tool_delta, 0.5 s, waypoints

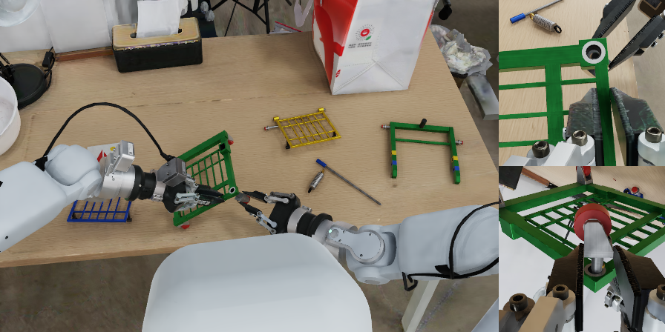R -11 943 664, -79 24 57, -46 38 -80, 17. L -60 936 661, 87 47 14, 17 0 -99, 8. Camera 1037, 0 78 62, 100 0 0

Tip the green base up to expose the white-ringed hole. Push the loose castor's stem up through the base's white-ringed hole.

R484499502500500500483 L500500500500500500492
